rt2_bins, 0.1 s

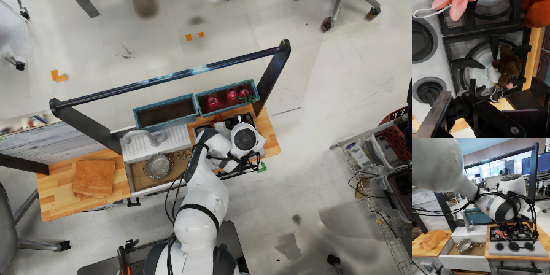R 706 -419 183, 33 -18 -93, 94 -2 34, 77. Camera 451 -199 1232, 24 -6 -97, -25 -97 0

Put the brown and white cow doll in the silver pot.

0 129 128 125 128 128 128 39
